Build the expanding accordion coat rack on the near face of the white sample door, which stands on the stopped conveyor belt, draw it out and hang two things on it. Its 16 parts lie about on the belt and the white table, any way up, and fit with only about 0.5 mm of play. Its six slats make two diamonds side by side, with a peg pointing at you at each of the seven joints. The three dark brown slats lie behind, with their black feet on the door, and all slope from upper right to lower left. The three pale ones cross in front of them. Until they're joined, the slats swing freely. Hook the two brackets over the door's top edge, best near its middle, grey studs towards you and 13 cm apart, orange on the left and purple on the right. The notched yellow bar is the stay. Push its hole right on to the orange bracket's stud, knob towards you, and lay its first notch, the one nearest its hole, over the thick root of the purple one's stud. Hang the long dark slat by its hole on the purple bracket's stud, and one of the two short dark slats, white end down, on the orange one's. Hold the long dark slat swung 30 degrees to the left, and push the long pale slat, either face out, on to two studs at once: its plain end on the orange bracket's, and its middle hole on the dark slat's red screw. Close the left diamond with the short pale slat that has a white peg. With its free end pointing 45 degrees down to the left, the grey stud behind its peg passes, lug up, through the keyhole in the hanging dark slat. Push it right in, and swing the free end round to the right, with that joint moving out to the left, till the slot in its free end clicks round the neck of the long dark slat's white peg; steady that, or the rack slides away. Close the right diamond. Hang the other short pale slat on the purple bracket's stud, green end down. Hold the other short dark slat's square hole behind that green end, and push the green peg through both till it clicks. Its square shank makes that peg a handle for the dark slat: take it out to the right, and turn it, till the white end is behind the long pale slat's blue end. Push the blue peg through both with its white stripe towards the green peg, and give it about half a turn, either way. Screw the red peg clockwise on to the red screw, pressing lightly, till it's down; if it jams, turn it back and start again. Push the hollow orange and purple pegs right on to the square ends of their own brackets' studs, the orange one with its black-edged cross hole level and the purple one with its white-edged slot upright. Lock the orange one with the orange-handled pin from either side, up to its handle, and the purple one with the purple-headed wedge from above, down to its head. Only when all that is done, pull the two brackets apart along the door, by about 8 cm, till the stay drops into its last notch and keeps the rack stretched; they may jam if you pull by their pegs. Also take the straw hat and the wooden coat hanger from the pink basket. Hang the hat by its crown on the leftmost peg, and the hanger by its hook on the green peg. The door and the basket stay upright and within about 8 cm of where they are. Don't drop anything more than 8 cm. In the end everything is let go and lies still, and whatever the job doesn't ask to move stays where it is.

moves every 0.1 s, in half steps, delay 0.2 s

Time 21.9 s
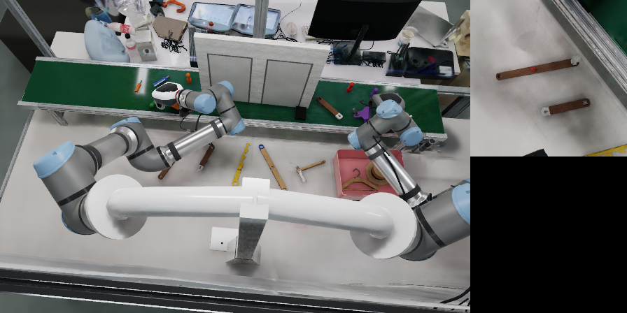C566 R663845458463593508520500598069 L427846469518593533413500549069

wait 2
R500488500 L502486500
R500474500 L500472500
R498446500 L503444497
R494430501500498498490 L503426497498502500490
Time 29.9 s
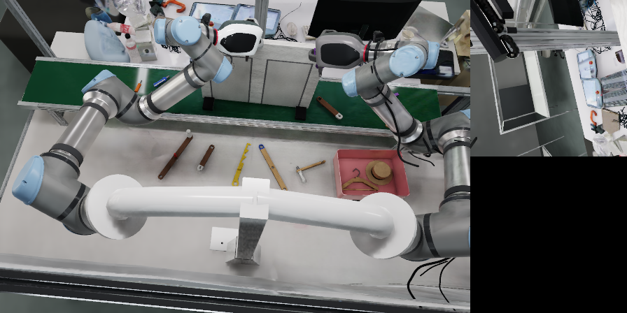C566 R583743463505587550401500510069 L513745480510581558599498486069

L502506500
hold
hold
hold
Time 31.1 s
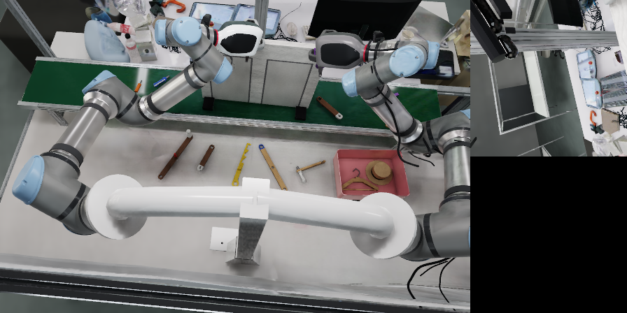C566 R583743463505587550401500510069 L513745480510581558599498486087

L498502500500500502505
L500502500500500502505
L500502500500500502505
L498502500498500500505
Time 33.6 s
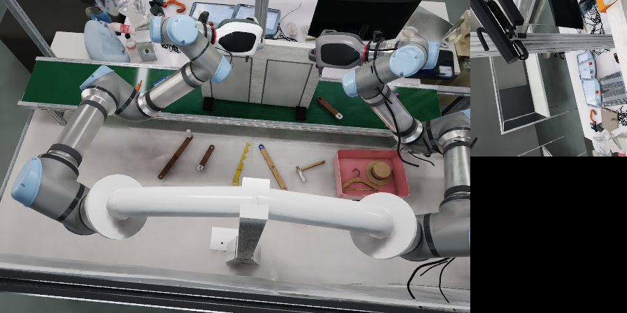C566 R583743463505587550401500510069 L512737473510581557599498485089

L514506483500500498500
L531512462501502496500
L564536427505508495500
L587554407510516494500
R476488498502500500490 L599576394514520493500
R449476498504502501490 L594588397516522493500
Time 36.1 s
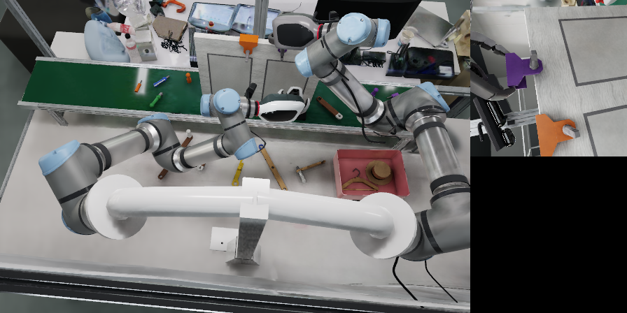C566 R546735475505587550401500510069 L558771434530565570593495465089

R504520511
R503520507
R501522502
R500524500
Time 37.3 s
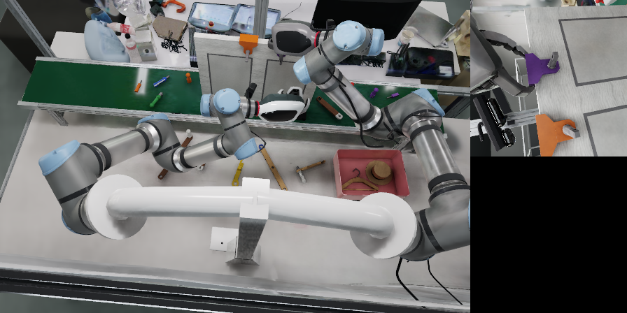C566 R547744477505586551401499511069 L558771434530565570593495465089

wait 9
R500502498498500500534
R500502498498500500534
R500502498498500500529
R499500498500500500509
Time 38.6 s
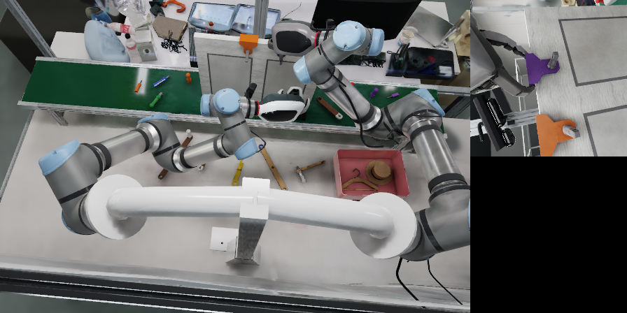C566 R547745477505586550401499511082 L558771434530565570593495465089

R500500500500500500507
R500500500500500500505
hold
hold
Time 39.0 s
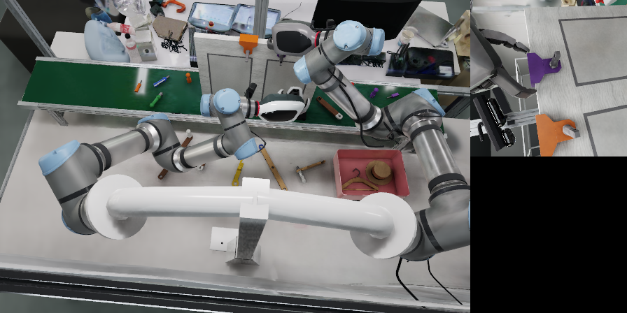C566 R547744477505586550401499511088 L558771434530565570593495465089

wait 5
R500496500
R500490498
R499470487
R499448477
R498444473
R498452475
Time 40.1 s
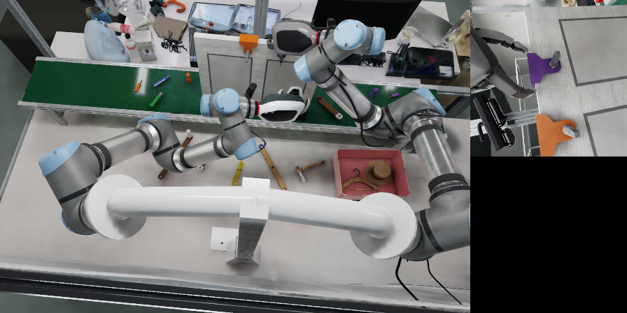C566 R547741475505587550401500511089 L558771434530565570593495465089

R497474487
R499484496
R500494500
R500494500
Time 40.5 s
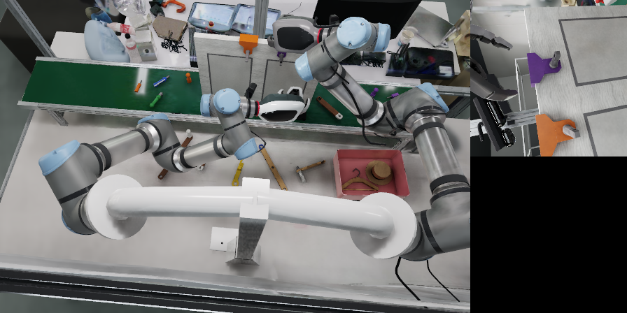C566 R547735472505587550401500511089 L558771434530565570593495465089

R500494500
R500496500
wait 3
R520504486500504502460
R538512470497508505460
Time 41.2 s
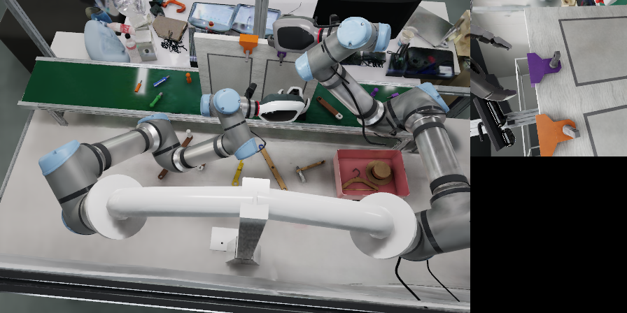C566 R547735472505586550401499511089 L558771434530565570593495465089

R581532445496516509476
R608546433493522513500
R630562428493528513500
R630570434493530513500
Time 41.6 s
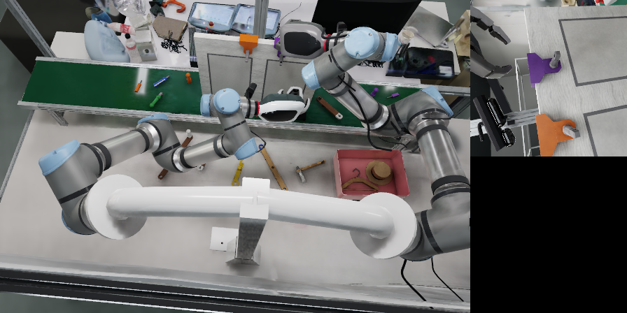C566 R558739463505587548402495519046 L558771434530565570593495465089

R625584439496528509500
R619592438496526507500
R607604439497524505500
R601612437497522503500
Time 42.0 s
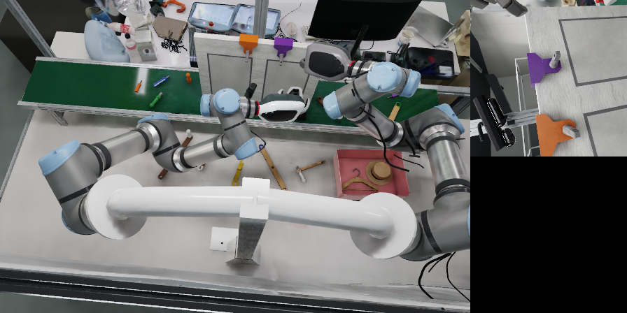C566 R580752451507589545407489536046 L558771434530565570593495465090

R584626440496520501500
R572634439494518499500
R546644443492516498500
R530648443490514498500
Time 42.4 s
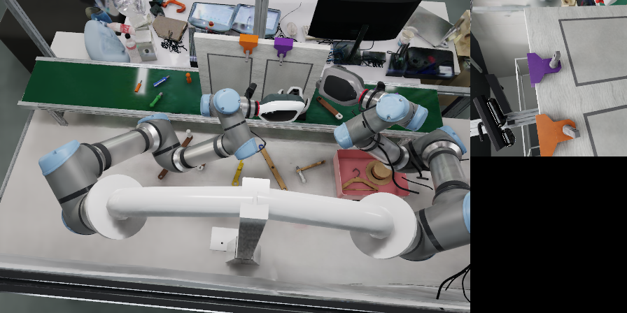C566 R596773440511590541413489548046 L558771434530565570593495465090

R502652449488510499500
R482652453485508501500
R456648459485506503500
R439644461485506505500
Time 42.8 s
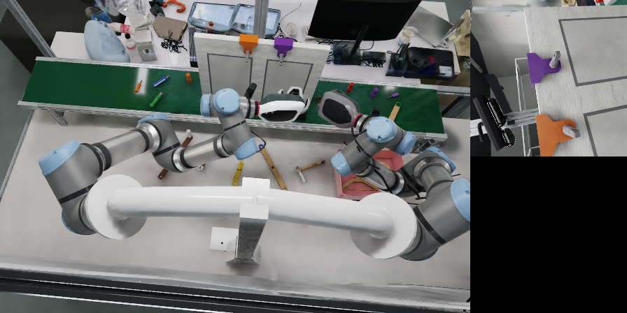C566 R599799431515593535417493555046 L558771434530565570593495465090

R420638465484502507500
R412634465484502507500
R401626467484498507500
R395620465484498507500
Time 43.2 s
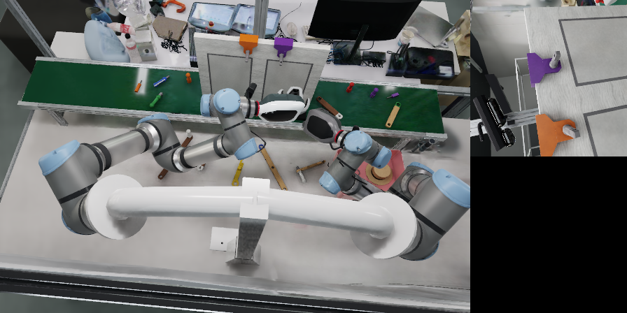C566 R586823425512596525418495557046 L558771434530565570593495465090

R390614470486496507500
R386610469488496507500
R380606470490492508500
R378604469490490508500
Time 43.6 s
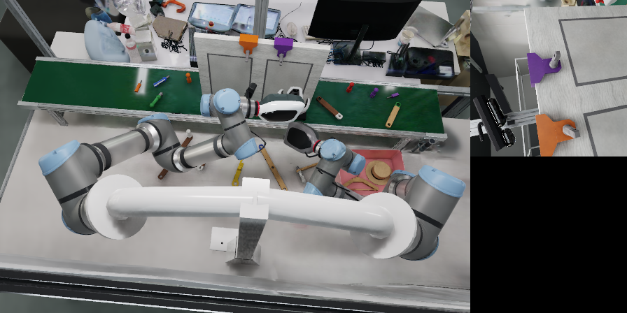C566 R566844420508598517417497556046 L558771434530565570593495465090

R377604473492486506500
R376602477495486505500
R379606482498482500500
R381610482500480498500
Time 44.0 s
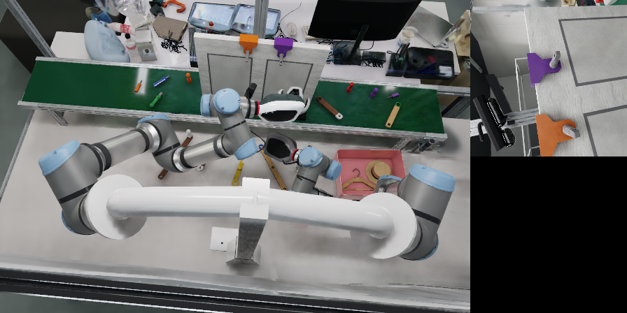C566 R544863415502599513414495550046 L558771434530565570593495465090

R395620486503476495500
R405626484504476493500
R435608487504480491500
R454584487504486493500
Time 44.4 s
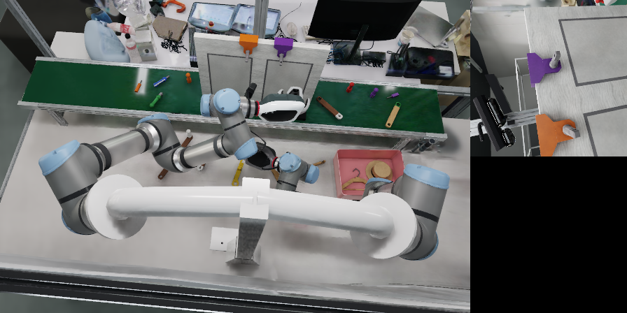C566 R525883413503599515408497538046 L558771434530565570593495465090

R481542492503492497500
R489520493
R499502496
R500504498
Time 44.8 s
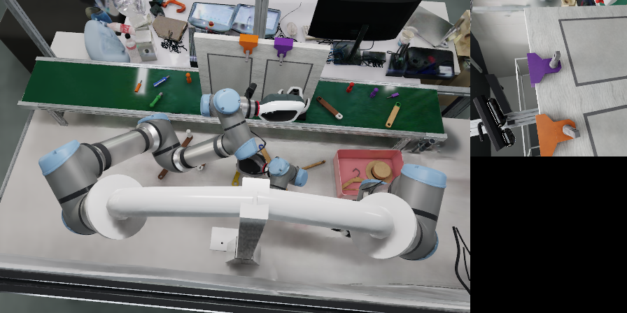C566 R519893412505598517405499532046 L558771434530565570593495465090

R500504498
R501504496
R501502496
hold
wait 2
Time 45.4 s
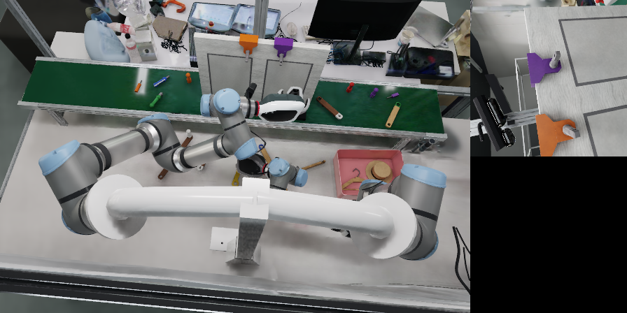C566 R519894411505598517405500532046 L558771434530565570593495465090

R488502499
R474504496
R450512494
R434514491
R444526493
R462534495
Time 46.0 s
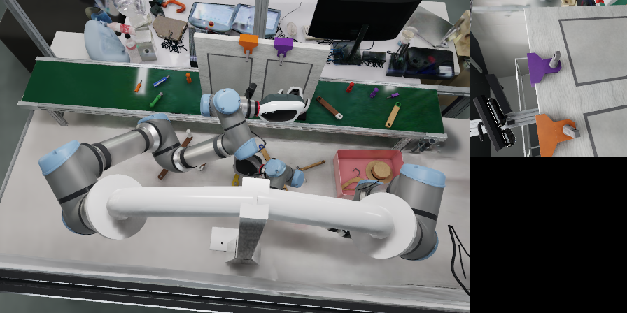C566 R513896410505598517405500532046 L558771434530565570593495465090

R485534501
R491526502
R498512501
R498506500
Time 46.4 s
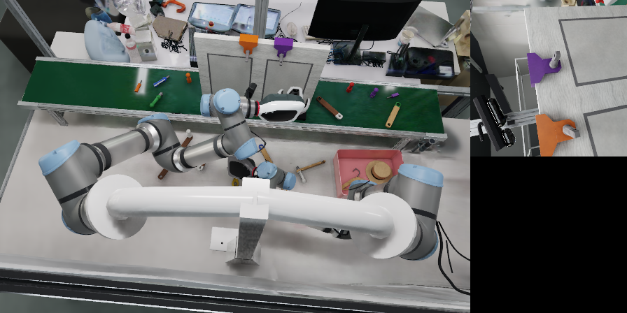C566 R508901410505598517405500532046 L558771434530565570593495465090

hold
hold
R500500500500502500460
R500500500500502500460
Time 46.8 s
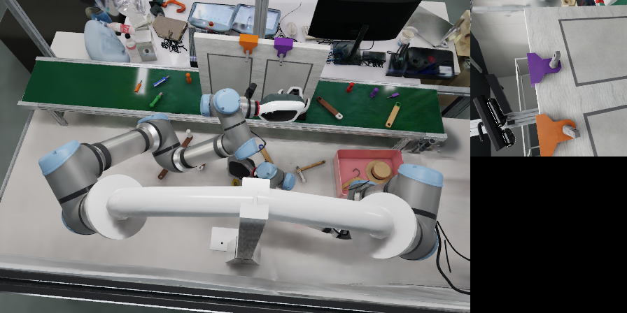C566 R508902410505598517405500532046 L558771434530565570593495465090

R500500500498502500491
R500500500498500500491
R500500500500500500491
hold
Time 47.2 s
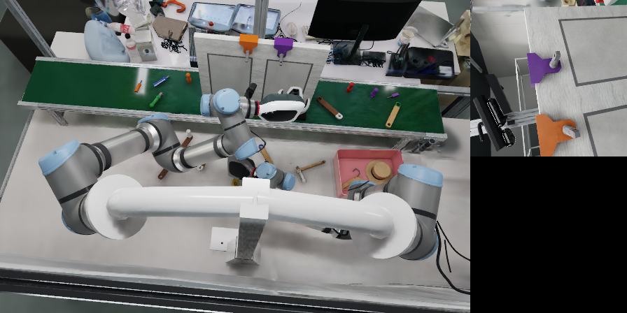C566 R508902410505599516405500533015 L558771434530565570593495465090

hold
hold
hold
R500486500 L486486509492502484500
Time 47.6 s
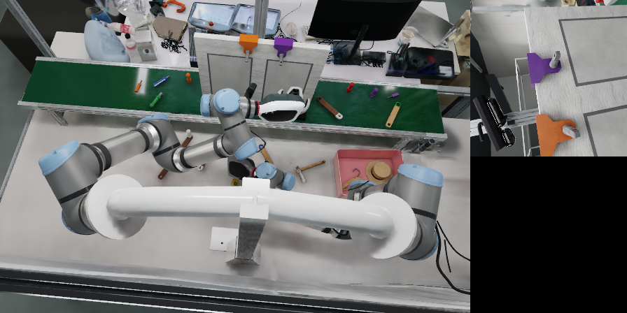C566 R508902410505598517405500533015 L558771434530565570593495465090

R500472500 L474472516483504469500
R502442499 L437436522464510442500
R503422497500502502491 L417412520453514427500
R522398478501506513491 L399394519444516415500
R537390464503512523491 L405396521444516413500
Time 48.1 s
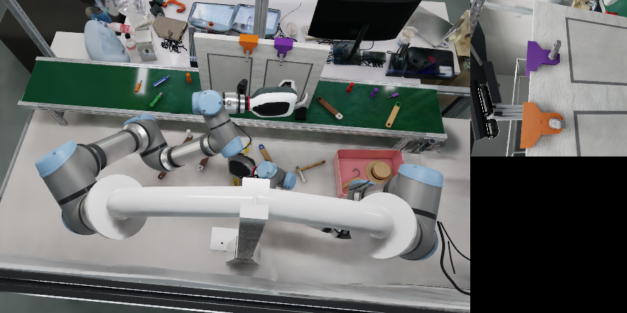C566 R509894409506599516406500533015 L550761436554563556584460464090

R556372462509518533491 L405400527444516413500
R560364471513520534491 L405402529444516413500
R554350498527518535491 L403400529442516413500
R543350518535516533491 L404400523442516413500
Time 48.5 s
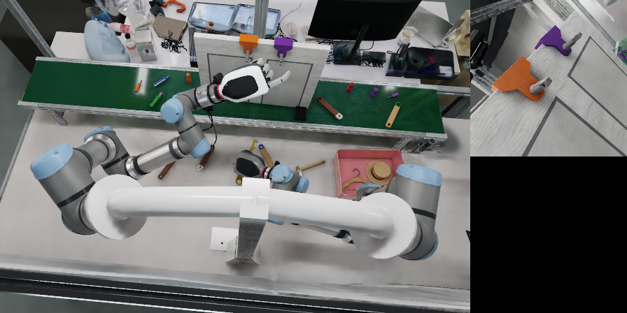C566 R517872403490597521411483541014 L533742440587538530545413479090

R529350544549518528491 L407398521444516413500
R520350556554518525491 L407396519444518413500
R511352568559522520491 L426420518455514430500
R508354572561524518491 L441444515465510447500
